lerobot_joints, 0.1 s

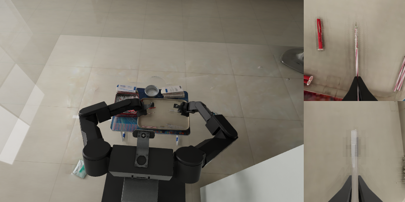R joints -51 44 66 -73 -27 50 24, 487 -224 36, 25 44 -86, 97 -9 23, 8. L joints 57 -27 -80 86 59 -17 -62, 438 37 52, 9 -33 -94, -97 -25 0, 1. Camera -180 -43 1248, 52 2 -85, 7 -100 1
{"right_j1.pos": -51.3, "right_j2.pos": 44.2, "right_j3.pos": 65.5, "right_j4.pos": -73.0, "right_j5.pos": -26.8, "right_j6.pos": 50.4, "right_j7.pos": 24.3, "right_grip.pos": 8, "left_j1.pos": 56.9, "left_j2.pos": -27.2, "left_j3.pos": -79.5, "left_j4.pos": 85.7, "left_j5.pos": 58.6, "left_j6.pos": -17.2, "left_j7.pos": -62.5, "left_grip.pos": 1}

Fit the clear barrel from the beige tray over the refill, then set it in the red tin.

{"right_j1.pos": -46.3, "right_j2.pos": 46.0, "right_j3.pos": 63.6, "right_j4.pos": -85.7, "right_j5.pos": -22.2, "right_j6.pos": 39.3, "right_j7.pos": 26.6, "right_grip.pos": 2, "left_j1.pos": 56.9, "left_j2.pos": -27.2, "left_j3.pos": -79.5, "left_j4.pos": 85.7, "left_j5.pos": 58.6, "left_j6.pos": -17.2, "left_j7.pos": -62.5, "left_grip.pos": 0}
